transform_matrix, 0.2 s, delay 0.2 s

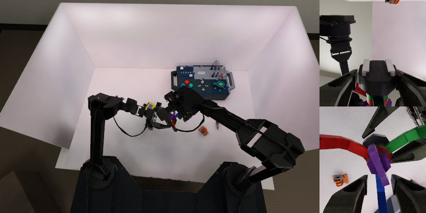R 286 -29 197, 0 2 -100, 77 63 1, 33. L 264 -2 141, -28 -96 -1, 96 -28 -1, 51. Camera -13 37 922, 42 2 -91, 4 -100 -1
right matrix: -0.635 0.773 0.003 0.286 0.773 0.635 0.019 -0.029 0.013 0.014 -1.000 0.197; gripper: 0.033
left matrix: -0.007 0.960 -0.281 0.264 0.009 -0.281 -0.960 -0.002 -1.000 -0.009 -0.006 0.141; gripper: 0.051

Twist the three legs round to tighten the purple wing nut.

right matrix: -0.639 0.769 -0.007 0.283 0.769 0.639 0.010 -0.031 0.012 0.001 -1.000 0.170; gripper: 0.032
left matrix: -0.007 0.960 -0.281 0.264 0.007 -0.281 -0.960 -0.002 -1.000 -0.009 -0.004 0.142; gripper: 0.040
